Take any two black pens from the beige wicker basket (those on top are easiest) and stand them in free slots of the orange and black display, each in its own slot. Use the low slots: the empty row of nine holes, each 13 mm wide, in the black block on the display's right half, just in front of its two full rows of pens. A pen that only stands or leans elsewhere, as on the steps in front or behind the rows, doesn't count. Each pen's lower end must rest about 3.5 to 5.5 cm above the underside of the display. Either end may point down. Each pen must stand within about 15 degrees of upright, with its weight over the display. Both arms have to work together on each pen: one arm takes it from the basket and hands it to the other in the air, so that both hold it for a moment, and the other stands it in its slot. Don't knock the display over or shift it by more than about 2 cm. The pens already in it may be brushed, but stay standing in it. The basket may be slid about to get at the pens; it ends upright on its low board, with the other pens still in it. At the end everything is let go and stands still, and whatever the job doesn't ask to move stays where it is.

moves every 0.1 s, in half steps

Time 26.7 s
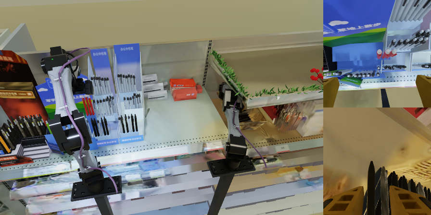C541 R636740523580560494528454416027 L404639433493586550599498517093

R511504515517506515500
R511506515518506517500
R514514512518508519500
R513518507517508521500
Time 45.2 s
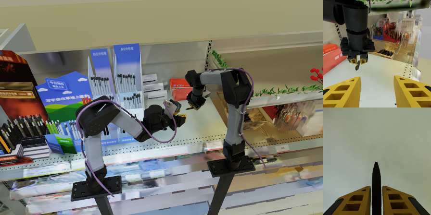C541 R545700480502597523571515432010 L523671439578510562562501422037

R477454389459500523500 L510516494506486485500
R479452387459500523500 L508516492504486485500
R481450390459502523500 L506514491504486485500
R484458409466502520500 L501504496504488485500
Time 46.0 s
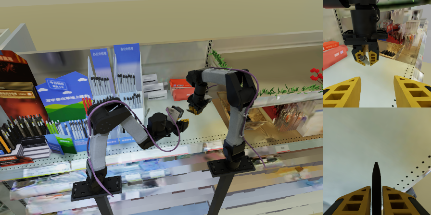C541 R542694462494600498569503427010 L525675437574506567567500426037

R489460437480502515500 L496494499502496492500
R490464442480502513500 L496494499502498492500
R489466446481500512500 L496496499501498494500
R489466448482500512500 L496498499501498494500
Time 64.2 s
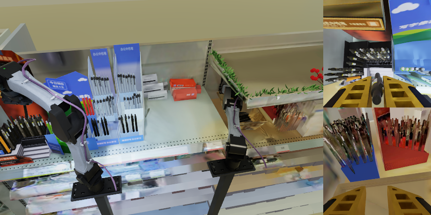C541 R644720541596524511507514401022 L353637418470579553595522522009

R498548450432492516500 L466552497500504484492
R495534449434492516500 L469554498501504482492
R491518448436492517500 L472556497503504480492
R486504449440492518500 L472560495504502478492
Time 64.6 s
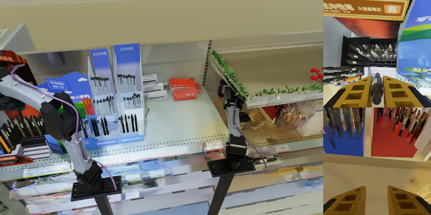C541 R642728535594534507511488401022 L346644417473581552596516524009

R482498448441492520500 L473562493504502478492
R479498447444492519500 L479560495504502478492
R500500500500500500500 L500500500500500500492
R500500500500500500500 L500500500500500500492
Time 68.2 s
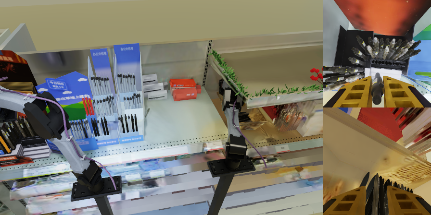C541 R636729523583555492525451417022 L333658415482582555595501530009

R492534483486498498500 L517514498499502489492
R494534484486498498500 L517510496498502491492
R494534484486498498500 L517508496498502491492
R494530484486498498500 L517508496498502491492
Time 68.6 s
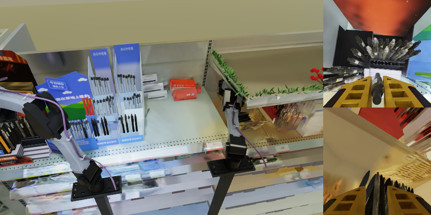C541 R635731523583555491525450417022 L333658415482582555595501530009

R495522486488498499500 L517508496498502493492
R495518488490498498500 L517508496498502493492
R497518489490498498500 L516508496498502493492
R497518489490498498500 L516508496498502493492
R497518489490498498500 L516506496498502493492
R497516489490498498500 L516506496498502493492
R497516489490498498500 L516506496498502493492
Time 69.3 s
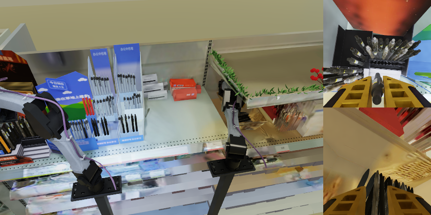C541 R635732522583555490525448418022 L333658415482582555595500530009

R496514491492498498500 L516506496498502493492
R498512491492498498500 L516506496498502493492
R500508494495498497500 L515506498498502493492
L511504497
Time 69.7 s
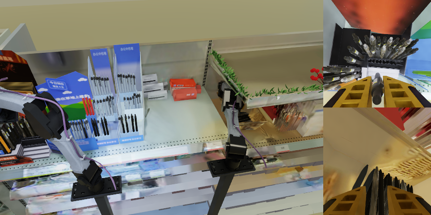C541 R635734520582555489525446420022 L334659415484582555596499529009

R501496504 L507504498
R501486511 L504502499
R501484511
R501484511
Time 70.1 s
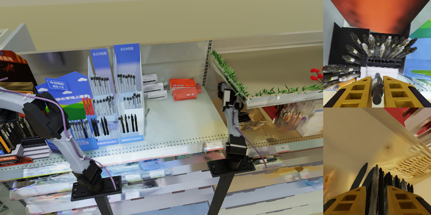C541 R634736520582555488526445421022 L335659414485583554596498529009

R505488512513504499500 L498504508500498500492
R509492513522510502500 L494508515502494500492
R514496512530518504500 L489516528502486500492
R517498513536522505500 L478520536502480500492
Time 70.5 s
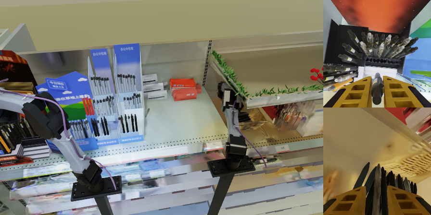C541 R634735521581557490524451416022 L336662415486583554595495532009

R521506507532522510500 L473520543501478504492
R523528489519518515500 L468518537500478508492
R524538479507514514500 L469518525500480508492
R523536481506512516500 L469516517499482510492
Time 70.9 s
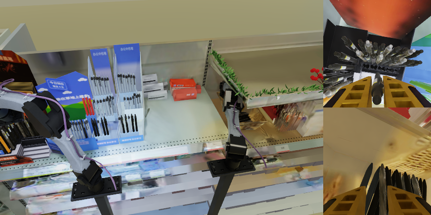C541 R635738521577563489520460411022 L335666420484583554592493538009

R522518493511512515500 L469512515499486512492
R517516496511510515500 L471510515499488512492
R517514498511510515500 L476506514499492512492
R516518496510510517500 L479506511499494510492
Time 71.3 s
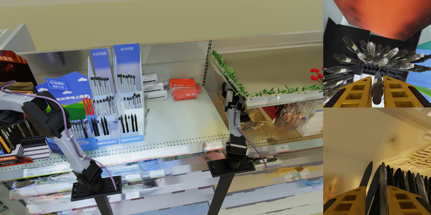C541 R636740520572569488520464409022 L333668421482583553591494541009

R515512498509508513500 L481504510499494510492
R514514495507508512500 L482502508498494510492
R512516495507508512500 L482498508498496510492
R512514495507508512500 L482496508499496510492
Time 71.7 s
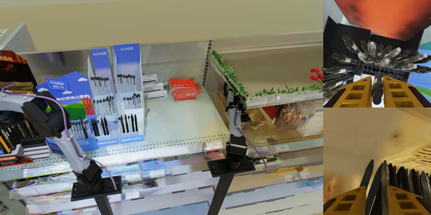C541 R637742520567574488520467408022 L333669421482583553591494541009

R514512495506508510500 L483496508499496510492
R514506495505506505500 L483496508499496510492
R515502498505506503500 L483496508498496510492
R513502497504504501500 L483494508498496510492
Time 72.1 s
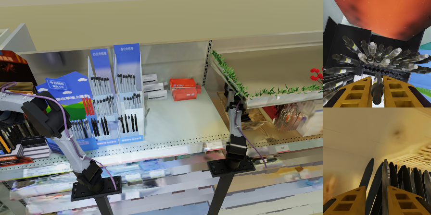C541 R637743519565575488520468407022 L333669421482583553591494541009

R513502497504504501500 L483494508498496510492
R513502497504504501500 L483494508500496508492
R513502497503504503500 L483494508500496508492
R513502497503504503500 L483494508500496508492
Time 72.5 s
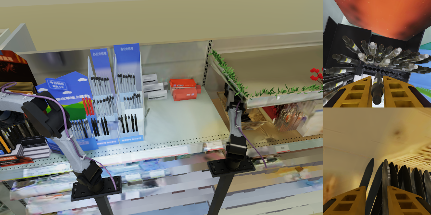C541 R637743519565575489520468407022 L333669421481583553591494541009

R513502497 L483494508500496508492
R513502497 L485494509500496508492
R513502497 L486494507498496508492
R513502497503504503500 L490496506499498506492
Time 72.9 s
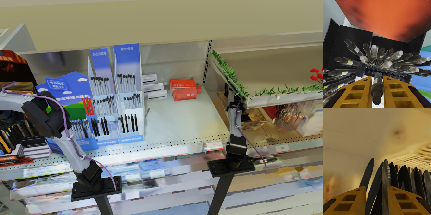C541 R637743519565575489520468407022 L332669422480583553591496542009

R513502497 L491496502499498506492
R513502497 L491496502
R513502497 L491496502
R513500497 L493496502
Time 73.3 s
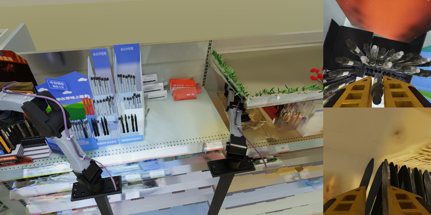C541 R637743519565575489520468407022 L332669422479583552591496542009

R513502497 L493496502
R513502497 L494496500
R513502497 L496498501
R513502497 L496498501
R513502497 L496496501
R513502497503504503500 L496498501
R513502497 L496498501
R513502497 L496498501
R513502497 L496498501
R513502497 L496498501
R513502497
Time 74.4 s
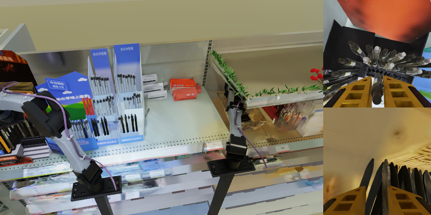C541 R637743519565575489520469407022 L331669422478582552591497542009

R511502497
R511502497
R511502497
R511502497
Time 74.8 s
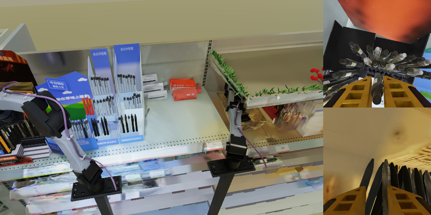C541 R637743519565575489520469407022 L331669422477582552590498543009

R511502497503504503509
R511502497503504503509
R511500499501504502505
R509502498
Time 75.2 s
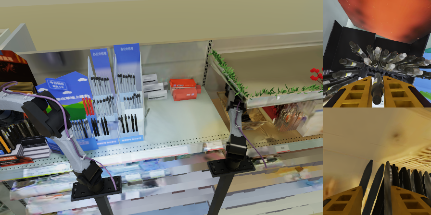C541 R638742520564576490520471406030 L331669422477582552590498543009

R507502498
R503512488
R502514486496502501500
R502516486495504503500
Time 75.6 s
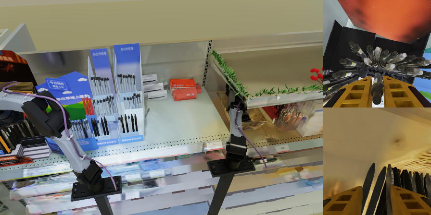C541 R638742520563577490520472406030 L331669422477582552590498543009

R502516486497504503500
R506506493501506502500
R504510491
R504506493
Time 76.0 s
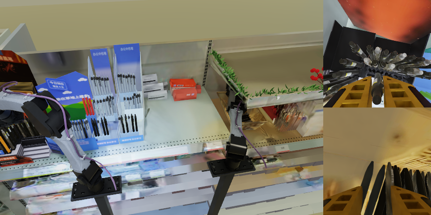C541 R638743520562578490519473406030 L331669422477582552590498543009

R504506493
R502508490
R503508488
R503508488
R505508489
R504508491
R504506491
R504506491
R504508491
R504508491
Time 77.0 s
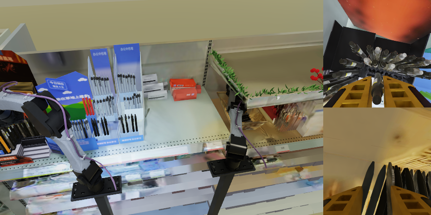C541 R638743520562578490518474405030 L331669422477582552590498543009

R504508491
R503510486
R503512486494502500500
R503512486494502500500
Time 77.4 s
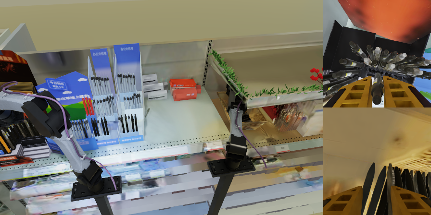C541 R638742520562578491518474405030 L331669422477582552590498543009

R502512486
R500512485494500500500
R499512487
R501510488
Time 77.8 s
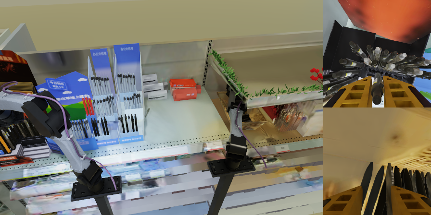C541 R638743519562578489518472406030 L331669422477582552590498543009

R501506496
R501506496
R501506496
R501506496
R501506496
R501506496 L502506500
R501506496 L502510500
R501506496 L502516500
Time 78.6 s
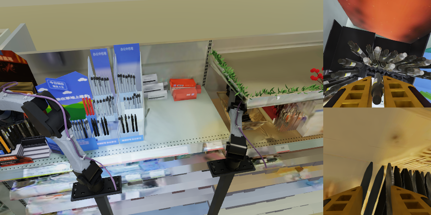C541 R638743519562578489518472406030 L331670422478583552590498543009

R501506496 L502516500500502500492
R501506496 L500516502
R501506496 L500514502
R501504496 L500516502
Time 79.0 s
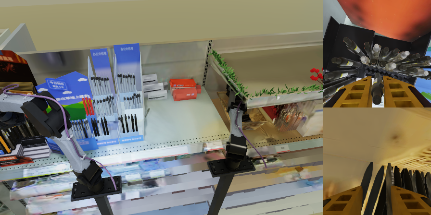C541 R638743519562578489518472406030 L331672422478583552590497543009

R501504496 L500518502
R501504496 L498516501
R501504496 L498516501
R499504496 L498516501
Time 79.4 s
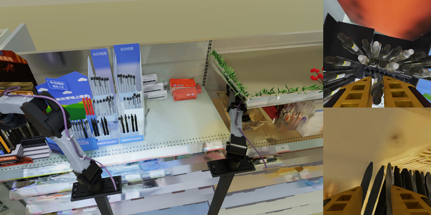C541 R638743519562578489518472406030 L331675422478583552590497543009

R501504496 L500516502
R501506496 L500516502
R501504496 L500516500
R501504496 L500516500
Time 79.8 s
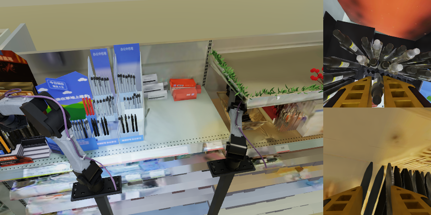C541 R638743519562578489518472406030 L331677422478583552590498543009

R501504496 L502516500
R501504496 L502518500
R501504496 L502518500
R501506496 L502518500
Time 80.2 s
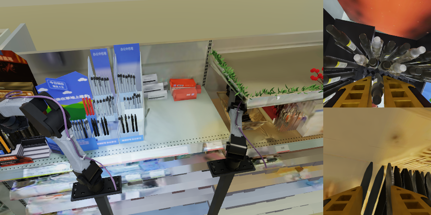C541 R638743519562578489518472406030 L331679422478582552590498543009

R501504496 L502518500500500500492
R499506496 L502520500
R499506496 L502520500
R501504496 L502518500500498500492
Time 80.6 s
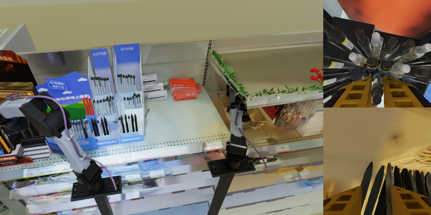C541 R638743519562578489518472406030 L331682422477582552591498542009

R499504496 L500518498
R501504496 L500520498500496500492
R499506496 L500520498
R501504496 L500500500500500500492
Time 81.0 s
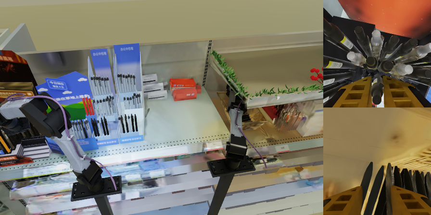C541 R638743519562578489518472406030 L331682422476582552590498543009

R499504496
R499504496
R501504496
R500502500500502498500 L500500500500500500514
R499500504503504495500 L500500500500500500513
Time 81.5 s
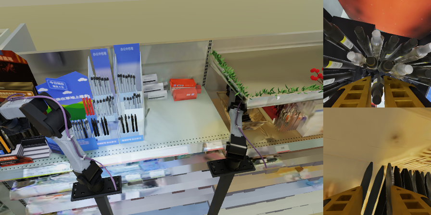C541 R638743519562578489518472406030 L331682422476582552590498543010

R498498510508502494495 L501494496500500500511
R496498515510502492495 L504488491
R494498523512502493493 L508474484
R491496535516500494500 L513460474
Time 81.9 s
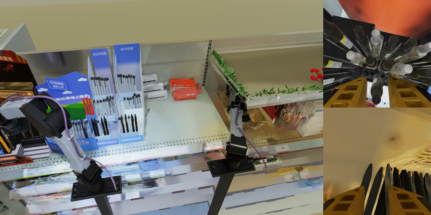C541 R639743519563577489517473405023 L332683422477582552590498543021

R490496541520500495500 L519440466
R490496539520500495500 L522418456
R490492539520500495500 L521404452503502505500
R489492534516500494500 L526402455504502507500
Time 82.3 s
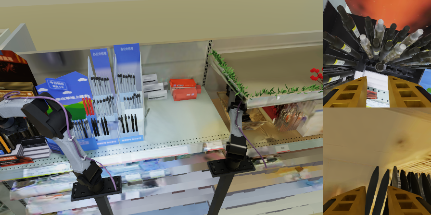C541 R639743522564577492516477404022 L332676417477583551589498545021

R486482530510498484500 L526426470503504503500
R487472528506496477500 L525452482
R484460523498492467500 L519468490
R481448516492490459500 L515474491
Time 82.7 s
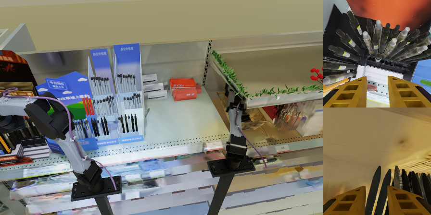C541 R639742523568573493516476404022 L334672415477583550590498544021

R485450502485490461500 L512472493
R488456489481492468500 L510470492505502503500
R494464484481496477500 L508470494505502503500
R496458484483496479500 L508470494505502503500
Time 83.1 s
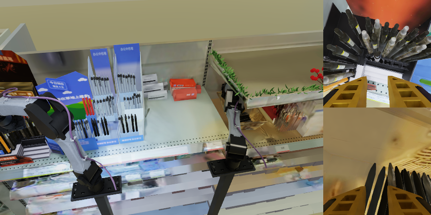C541 R637741521574566490516468407022 L335672415478583550590497544021

R494452490485496480500 L508470494505502503500
R493460486482494481500 L508470492505502503500
R491462487482494483500 L508470494505502503500
R490466491481490485500 L508472494503502505500
